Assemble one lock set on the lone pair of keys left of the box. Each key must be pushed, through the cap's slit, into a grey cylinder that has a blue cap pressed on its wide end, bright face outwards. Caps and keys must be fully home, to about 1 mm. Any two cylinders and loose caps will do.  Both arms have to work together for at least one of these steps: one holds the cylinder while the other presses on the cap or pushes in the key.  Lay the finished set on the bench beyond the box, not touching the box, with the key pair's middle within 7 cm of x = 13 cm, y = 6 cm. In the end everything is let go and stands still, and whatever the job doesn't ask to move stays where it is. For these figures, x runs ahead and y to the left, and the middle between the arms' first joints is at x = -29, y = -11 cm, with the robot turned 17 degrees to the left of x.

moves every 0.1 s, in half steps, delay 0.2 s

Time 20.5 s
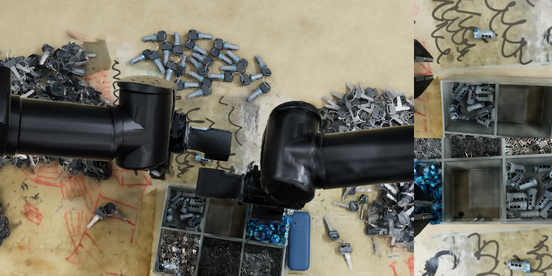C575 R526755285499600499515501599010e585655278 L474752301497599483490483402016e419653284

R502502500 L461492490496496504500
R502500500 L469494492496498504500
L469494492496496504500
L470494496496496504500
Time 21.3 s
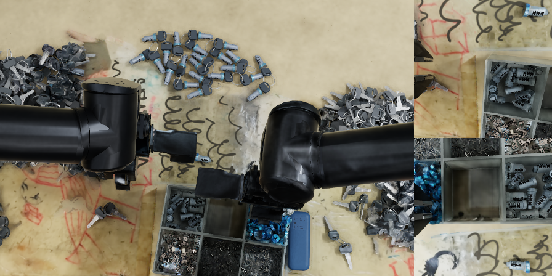C575 R526755285499600500515501599010e585653279 L458750295491596474498473404016e411650281

L486496499
L486496497498498502500
L486496497
L492496503
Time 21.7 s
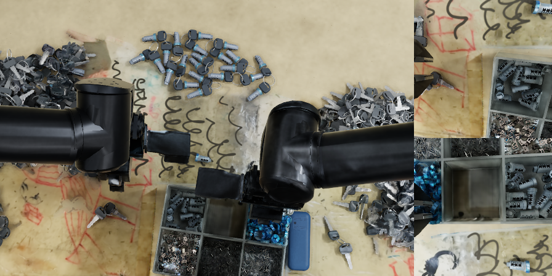C575 R526755285499600500515501599010e585653279 L456750294491596473499472404016e409649280

L496496504
L500496504
L500496504
L500496504
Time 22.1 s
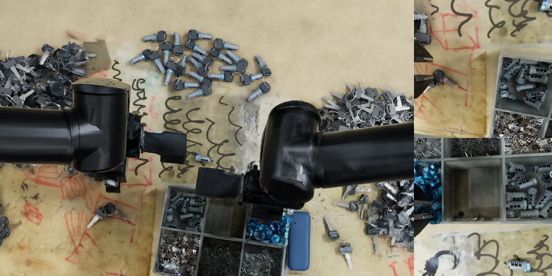C575 R526755285500600499515501599010e585653279 L454750294490595472500472404016e408649280

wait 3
R500502500500500500514
R500502500500500500513
R500500500500500500510
R496498500
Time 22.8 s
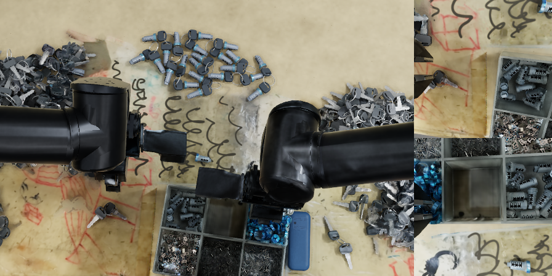C575 R526755285500600499515501599015e585653279 L454749294490596472500472404016e408648280

R496498500
R496498500
hold
R498482500
R498466500
R500456506
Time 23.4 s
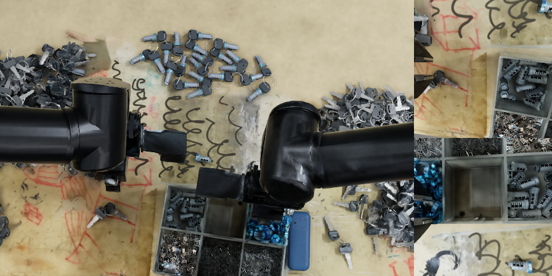C575 R526755285500600499515501599021e585653279 L454749294490596472500472404016e408648280

R503454508
R516462505
R532468502
R526482500
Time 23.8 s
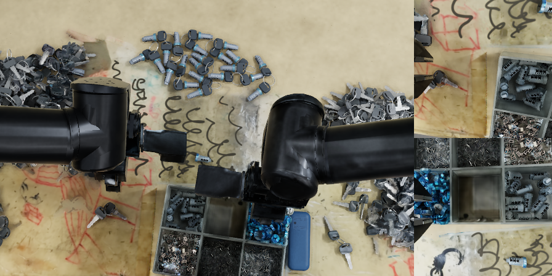C575 R526747284500600499515501599021e586649278 L454749294490596472500472404016e408648280

R510492503
R502496502
R502498504
R500498504
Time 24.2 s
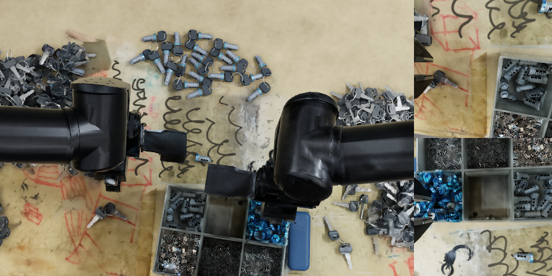C575 R530744284500600499515501599021e590646277 L454749294490596472500472404016e408648280

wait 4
R498502500506498500500
R496506498514496499500
R491510491516494499500
R491514487516492497500
R491512487512494497500
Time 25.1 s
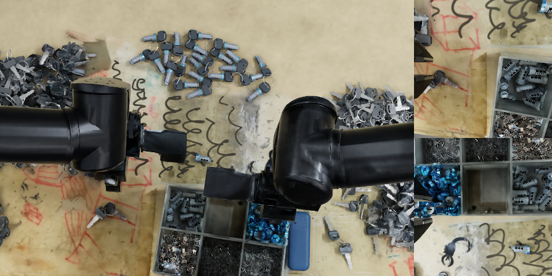C575 R530744286500600508514492599021e590646277 L454749294490596472500472404016e408648280

R491512487512494497500
R491514489518492497500
R491514485514492499500
R495510484
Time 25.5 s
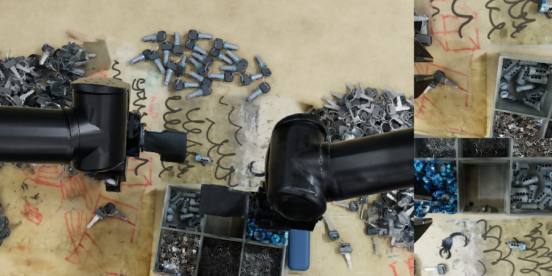C575 R528746285502598521510479597021e588648278 L454749294490596472500472404016e408648280

R497506490
R498504494
R498502494
R498502494
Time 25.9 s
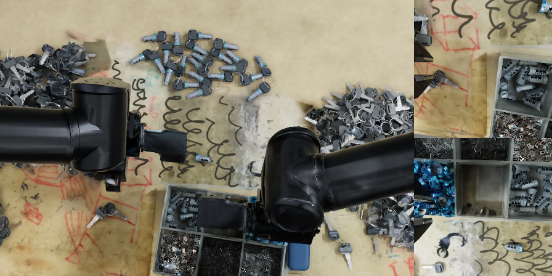C575 R528747284502597525507475597021e587650278 L454749294490596472500472404016e408648280

R498502496
R500502496
hold
hold
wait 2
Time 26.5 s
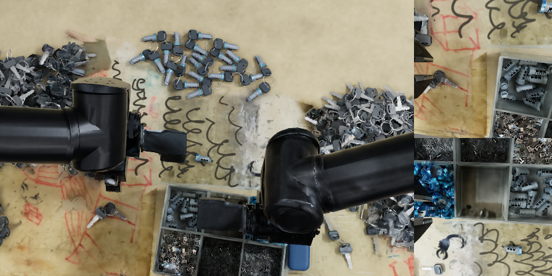C575 R527747283501597524507476597021e586650278 L454749294490596472500472404016e408648280

R496512502498502500492
R494522504498502498492
R496524506500500498495
R496514502
R500510502
R500512504
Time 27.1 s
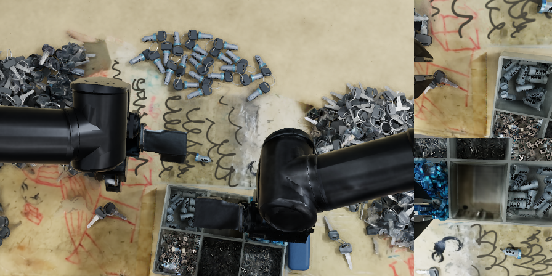C575 R526750284502597524507476597015e585652279 L454749294490596472500472404016e408648280

R500514504
R498514502
R500512504
R500512504
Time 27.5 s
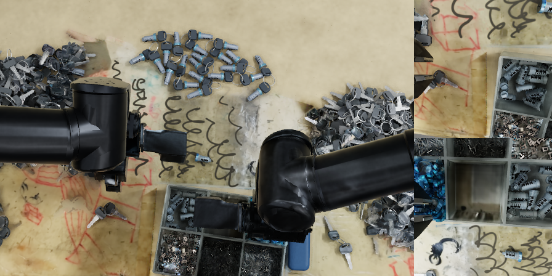C575 R526753284502597524507476597015e584653279 L454749294490596472500472404016e408648280

R502506504
R502506502
R504504502500502500486
R504504502500502500486
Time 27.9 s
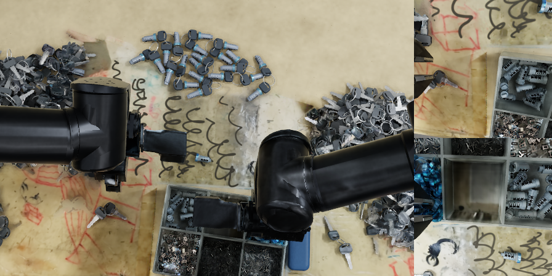C575 R526754285502597524507476597015e584654279 L454749294490596472500472404016e408648280

R504504502500502500494
R504504502500502498495
R504504500498502498495
R504504500498500500495
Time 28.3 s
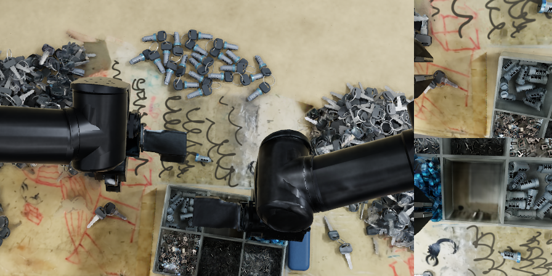C575 R526754285502597524507476597006e584654279 L454749294490596472500472404016e408648280

R504504500
R504504500
R504504500
R504504500
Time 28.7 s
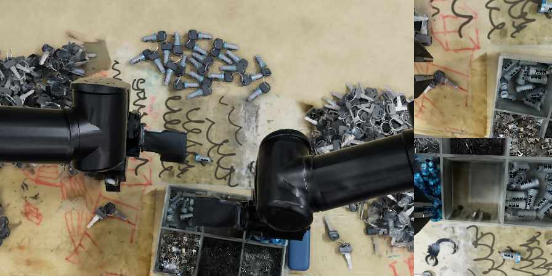C575 R526754285501597524507476597006e584654279 L454749294490596472500472404016e408648280

R504504500
R504504500
R504504500
R504504500
R504504500
R504504500
R504504500
R504504500
R504504500
R504488496
R503474492
R502466524510502497495
R498464558520502499495
R495478572524502498495
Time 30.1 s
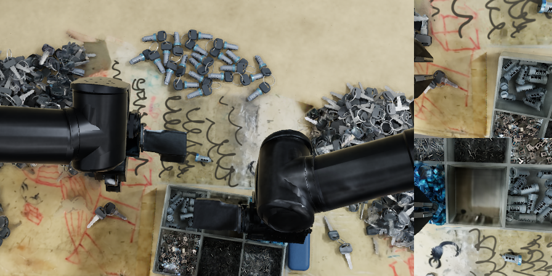C575 R526751284502597524507476597006e584653279 L454749294490596472500472404016e408648280

R495492578524502498495
R495500574522502497495
R499502572522504497495
R497504572522504499495
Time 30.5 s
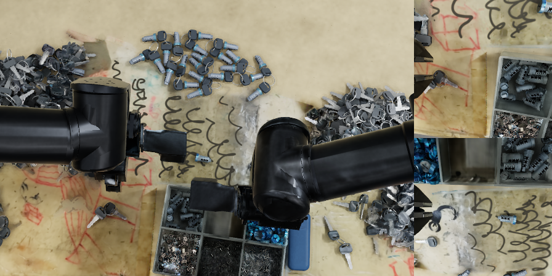C575 R525748298504592539508461592006e582651280 L454749294490596472500472404016e408648280

R498504570520502499495
R498514564518502497495e486528501
R499520554516502497495e486536499
R498524538512502499495
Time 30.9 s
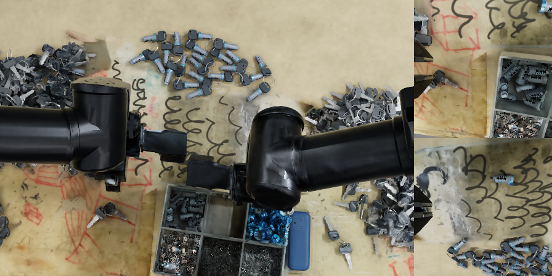C575 R524749314506584553509446584006e579653281 L454749294490596472500472404016e408648280

R498516528508502499495
R501520516
R501522508
R502522504
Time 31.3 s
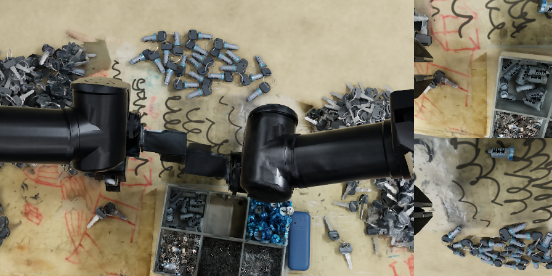C575 R524752321507580560509440579006e577658281 L454749294490596472500472404016e408648280

R502518504
R502516504e500522496
R502516504e502522494
R502516502500502500495
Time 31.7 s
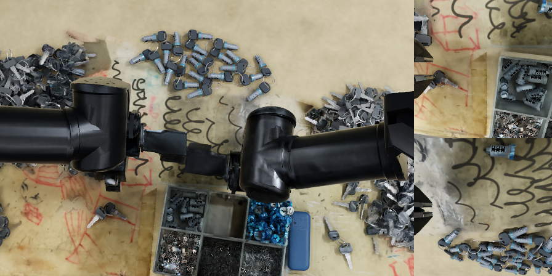C575 R524756322507580560508440579006e575660280 L454749294490596472500472404016e408648280

R504514506
R502506504
hold
hold
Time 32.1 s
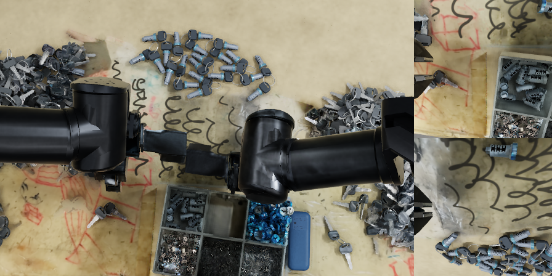C575 R524759323507579560509439579006e575663280 L454749294490596472500472404016e408648280

hold
R502518502
R500536502
R502534496
R502522496
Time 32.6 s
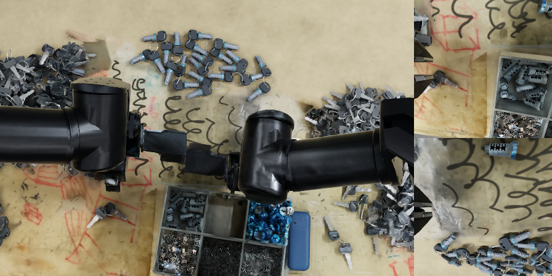C575 R524761324507579561509439579006e575664280 L454749294490596472500472404016e408648280

R500510500500500500514
R500504500500500500511e504512496
R500500502500500500508e504510496
hold
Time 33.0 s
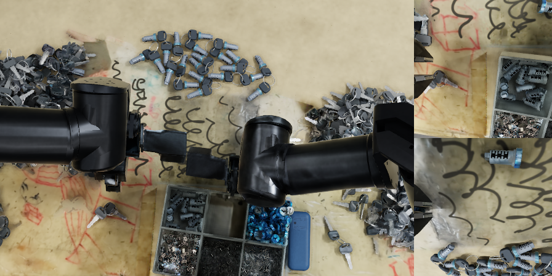C575 R524765323507579560509439579011e574667279 L454749294490596472500472404016e408648280

hold
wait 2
R500486494
R499470486
R501466492490500503510
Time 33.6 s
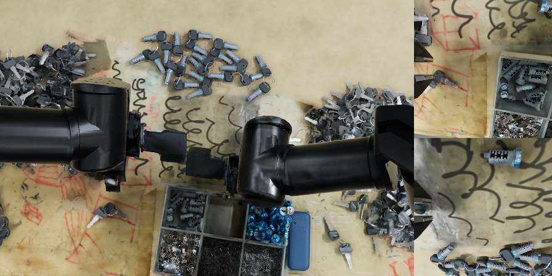C575 R524765323508580560509439579016e574667279 L454749294490596472500472404016e408648280

R508466503478502503510
R515472513472502504507
R515480517470502506500
R521486517468502504500
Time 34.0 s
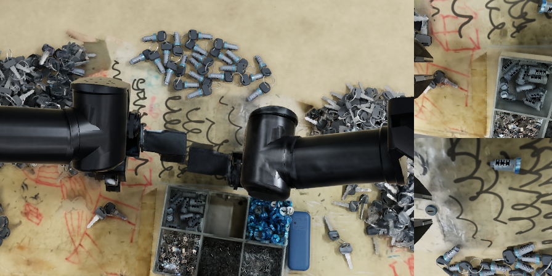C575 R525760320506587549510451586025e577662280 L454749294490596472500472404016e408648280

R523488517468502504500
R521488519472504504500e502476502
R519490517474504502500e500486502
R513494511480502501500
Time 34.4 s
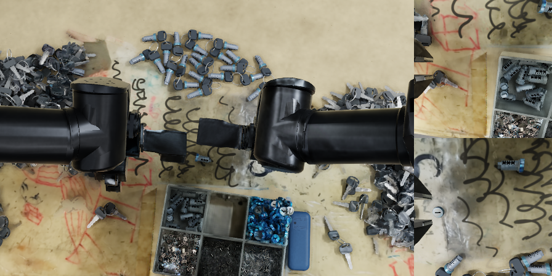C575 R528759321503597525513475596026e578653281 L454749294490596472500472404016e408648280

R511494511482502503500
R510494507476500504500
R513494511480500501500
R507496512492500501500
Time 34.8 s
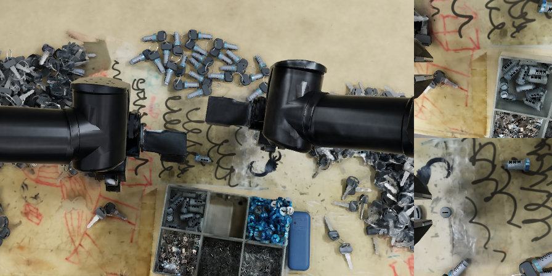C575 R531758321500600506515494599026e577651281 L454749294490596472500472404016e408648280

R502498506
hold
hold
hold
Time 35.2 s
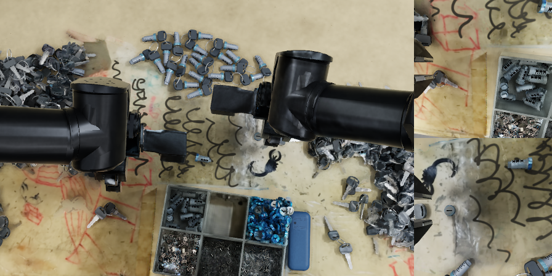C575 R532757323500600500515501599026e575650282 L454749294490596472500472404016e408648280

hold
R482512505
R470524508
R468526502
R478526499
R484524499
R488524497
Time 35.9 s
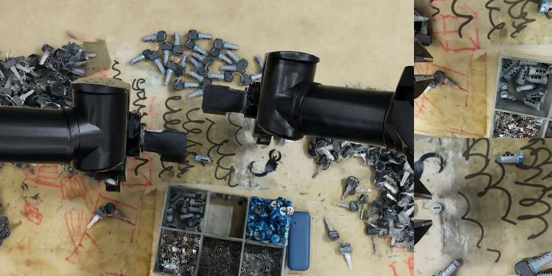C575 R528761324500600500515500599026e571653282 L454749294490596472500472404016e408648280

R490520499e494530496
R492516499e496530496
R492514493
R500514496
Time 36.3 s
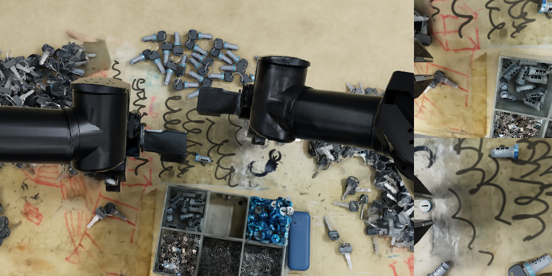C575 R526764325500600500514499599026e569657282 L454749294490596472500472404016e408648280

R500514500
R498514498
R498510496
R500506496
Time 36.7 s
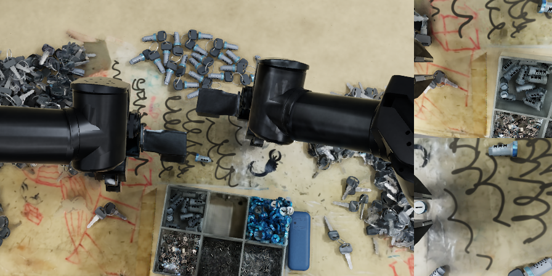C575 R526767325500600500515500599026e569659282 L454749294490596472500472404016e408648280

R500504498500500498474
R500502500500500498474
R498502498500500500484e502510498
R500502498500500500484e504510498
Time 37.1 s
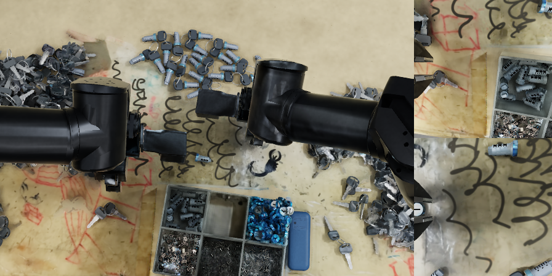C575 R525767324500600500515500599017e568660282 L454749294490596472500472404016e408648280

R500504494498502500484
R500502496
hold
hold
